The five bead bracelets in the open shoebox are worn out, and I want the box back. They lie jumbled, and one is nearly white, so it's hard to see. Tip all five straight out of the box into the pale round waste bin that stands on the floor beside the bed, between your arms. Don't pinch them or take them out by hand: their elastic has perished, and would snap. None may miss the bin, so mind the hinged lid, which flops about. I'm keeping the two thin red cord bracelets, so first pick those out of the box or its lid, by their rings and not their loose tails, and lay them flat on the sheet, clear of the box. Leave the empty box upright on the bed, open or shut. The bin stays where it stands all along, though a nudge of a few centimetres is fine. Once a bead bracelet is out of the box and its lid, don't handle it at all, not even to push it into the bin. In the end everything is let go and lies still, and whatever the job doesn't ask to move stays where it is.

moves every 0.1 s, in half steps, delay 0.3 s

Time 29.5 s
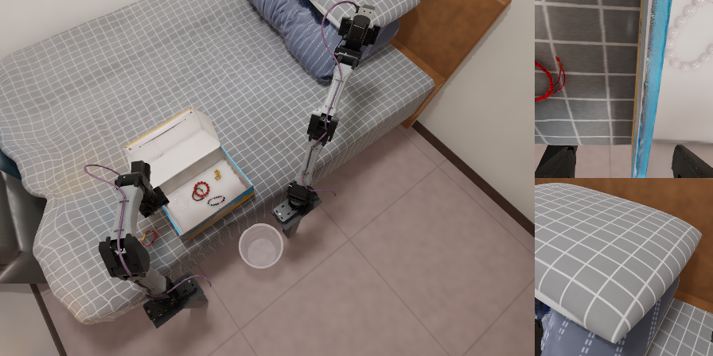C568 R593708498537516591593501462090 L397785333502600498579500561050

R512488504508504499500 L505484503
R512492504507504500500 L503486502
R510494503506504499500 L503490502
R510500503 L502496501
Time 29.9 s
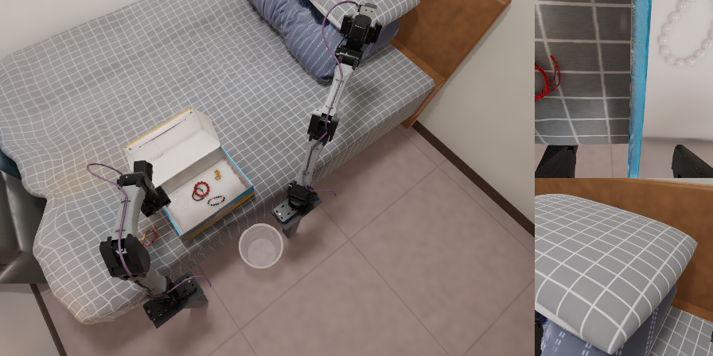C568 R594706498538513592592501462090 L399784334502600499581499559050

R509502501
R504504501
hold
hold
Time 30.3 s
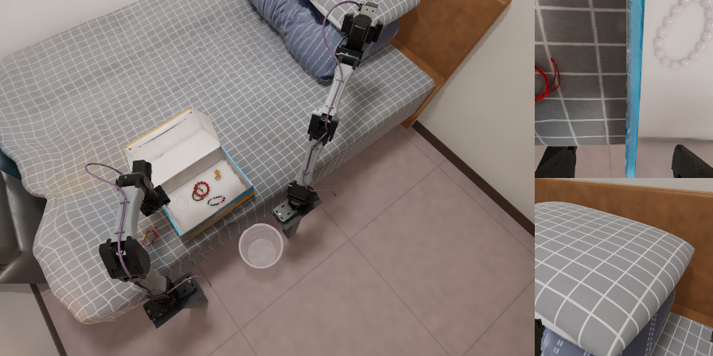C568 R595705499539510592592502461090 L399783334502600501581498559050

hold
hold
hold
hold
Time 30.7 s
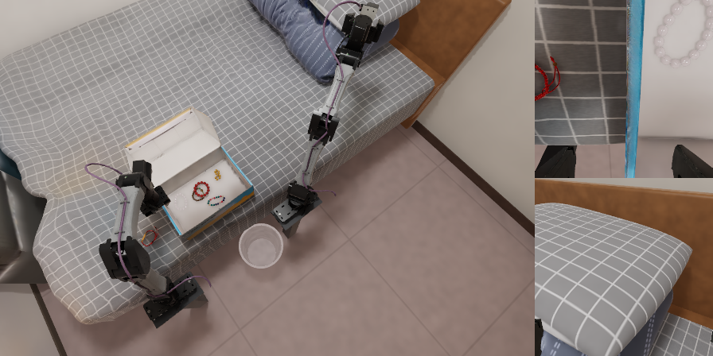C568 R595705499540510591592502460090 L399783334502600501581498559050

R498496499
R498494499
R498494499
R498494499 L501516506498502499500
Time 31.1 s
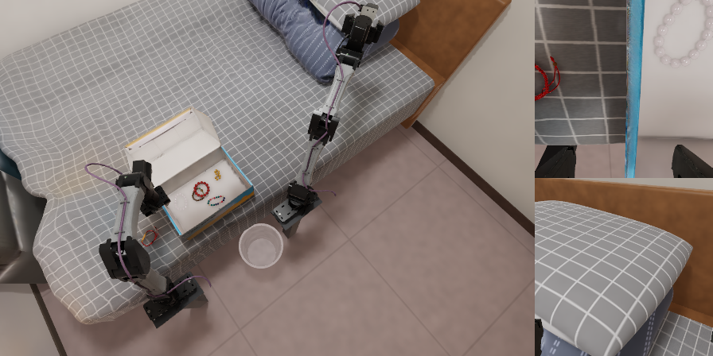C568 R596706499540510591592502460090 L399783334502600501581498559050

R498496499 L501534513500506497500
L502552514
R499506502 L503572510
R499506502 L503576502497502498493
R499506502 L502568504498500499493
R499506502 L501552508500500500489
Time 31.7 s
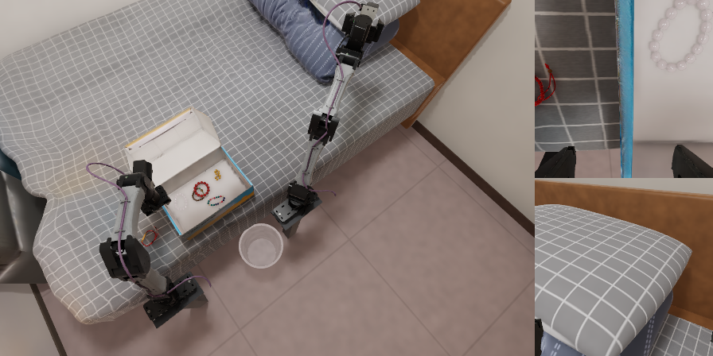C568 R595704499540509591592502460090 L399785335503600502582497558050

R499504502 L501546508500500500493
R499504502 L501538506498500499489
L502534501497500500492
R499504502 L503528500496500499489
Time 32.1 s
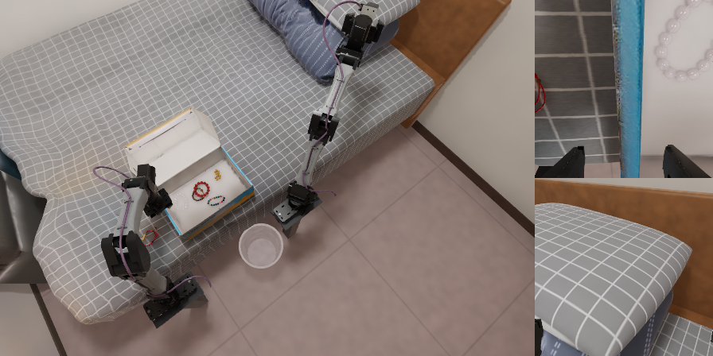C568 R595705499540510591592502460090 L399793335503600501582497557039

R499504502 L502524497496500499492
L503522495
L502522494
L502522494
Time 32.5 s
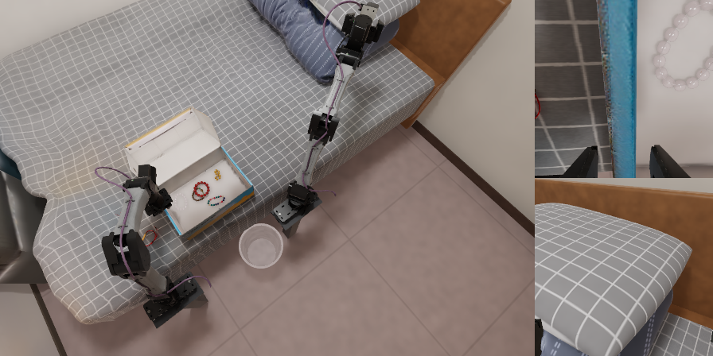C568 R595705499540510591592502460090 L399794336503600502582496557025

L502520494
L502512497497500500478
L503504500500500500478
L500500500500500500493
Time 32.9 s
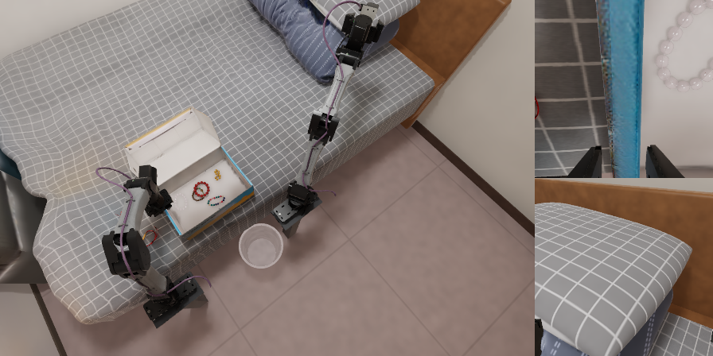C568 R595705499540510591592502460090 L399796335503600501582497557022

hold
hold
hold
hold
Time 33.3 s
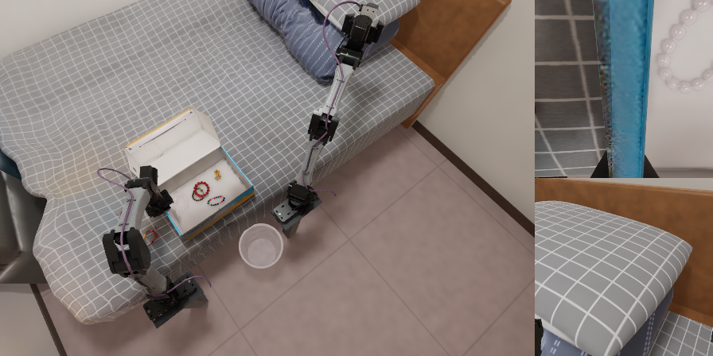C568 R595706499540510591592502460090 L400797335504600500581497558005

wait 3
L500482503
L499464504502504501496
L497426508506514502496
L493396507508522503496
L487364508515538506496
L486342512525552506496
L487340508531562508496
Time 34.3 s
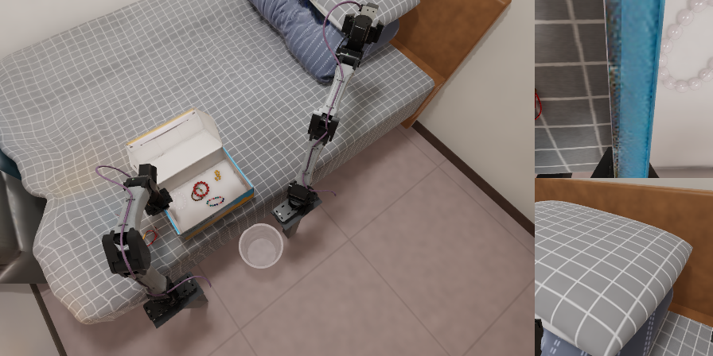C568 R595706499540510591592502460090 L399793336502600500584498555005

L486340502536570508496
L488350499536572511496
L487356505541572512496
L492362511542570513496
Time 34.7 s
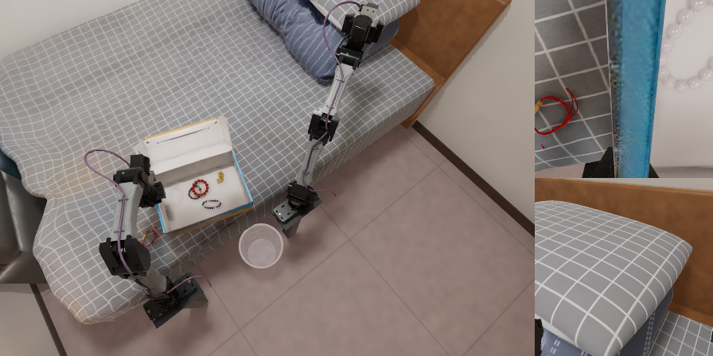C568 R595706499540510591592502460090 L397776338498600505595500530005

L496364512545570512496
L508366523549570510496
L519364528553568508496
L542366544556568500496
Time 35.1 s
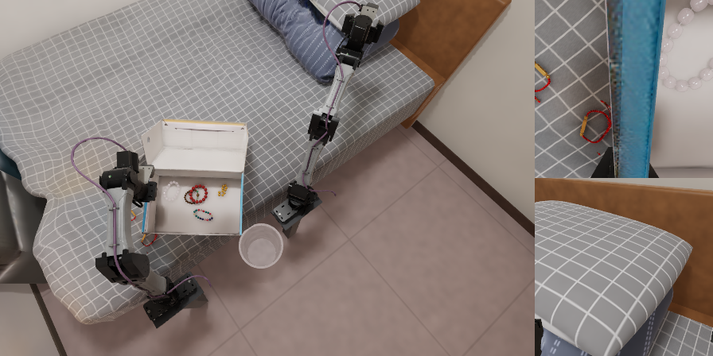C568 R595706499540510591592502460090 L395759338496598518600505492005

L563368557561568494496
L595380570559570486496
L620392580558570480496
L646408584555572478496
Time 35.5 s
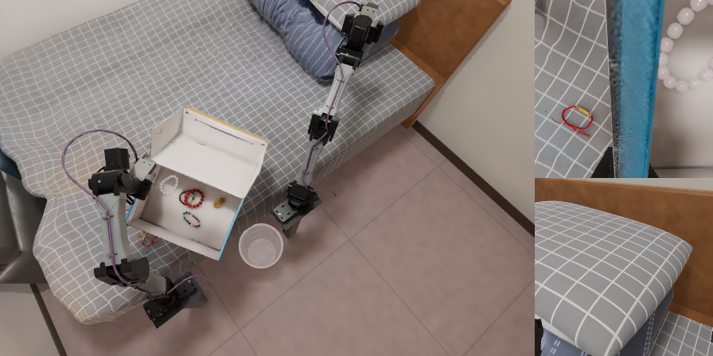C568 R595706499540510591592502460090 L395745343498594535590517460005

L657420582550568474496
L662426568546564474496
L666424556544562472496
L668426540541560470496
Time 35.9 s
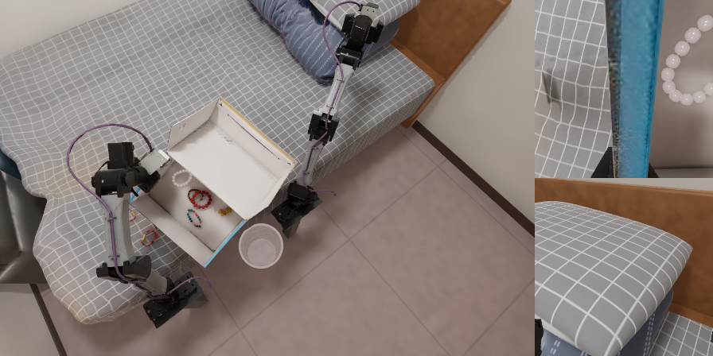C568 R595706499540510591592502460090 L411736352515586549571525434005

L668428529538560468496
L669430517534560463496
L669432507531560460496
L669432493526560457496
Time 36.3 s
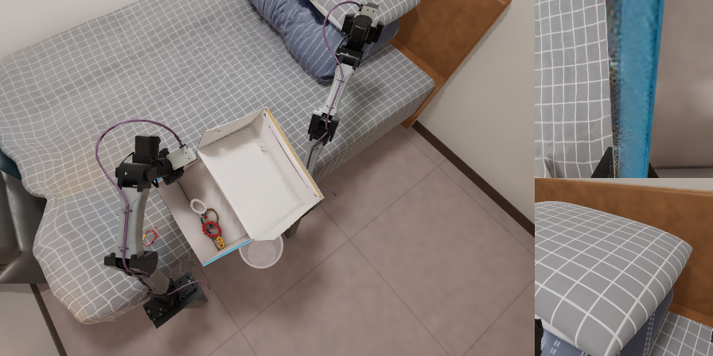C568 R595706499540510591592502460090 L434734358535580549546531417005

L669432483522562455496
L668430467519564449496
L665430458514568446496
L661430442509570443496
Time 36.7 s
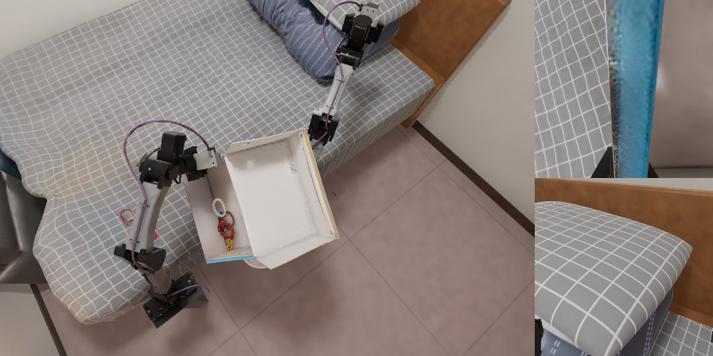C568 R595706499540510591592502460090 L458735359555573541521535409005

L659428431506574440496
L649426417504576439496
L642420407502576438496
L631414394502578438496
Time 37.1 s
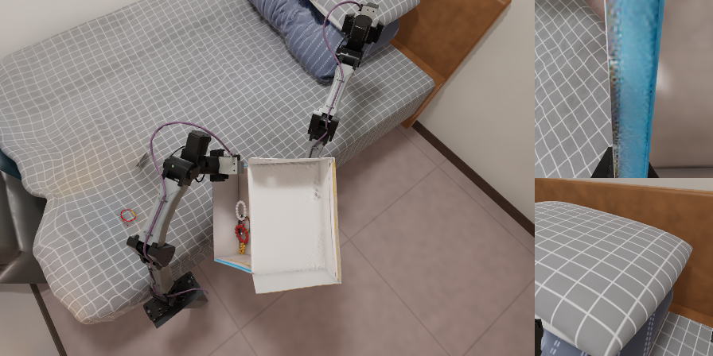C568 R595706499540510591592502460090 L482736353574563522496537407005

L621412385502578438496
L612408376508578440496
L602408369513576440496
L596404367525570444496
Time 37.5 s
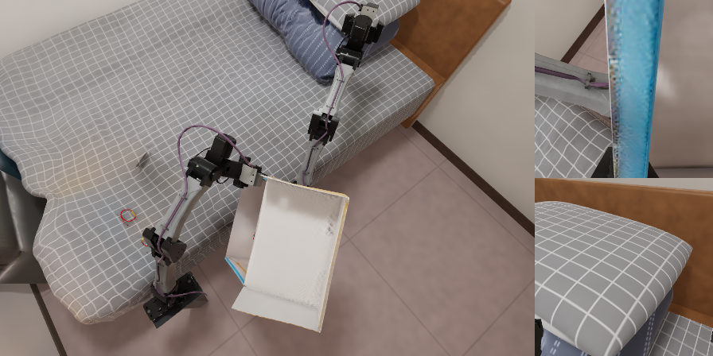C568 R595706499540510591592502460090 L504735342587548494471542414005

L589404367533564447496
L580398377545550451496
L573396387552538454496
L551400414548522460496
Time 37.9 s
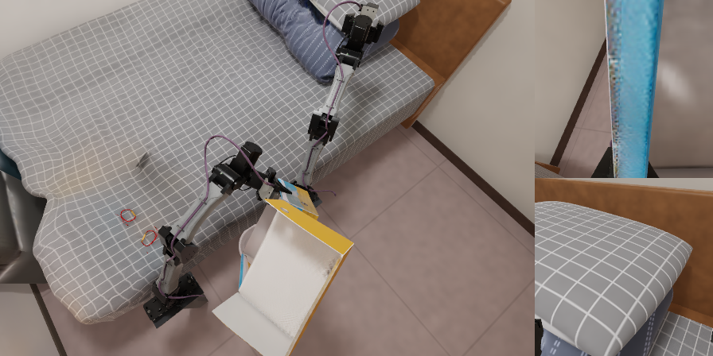C568 R595706499540510591592502460090 L523732325588534468453558434005

L537402441543508464496
L521410466534500470496
L509408480528496474496
L496410488519496477496
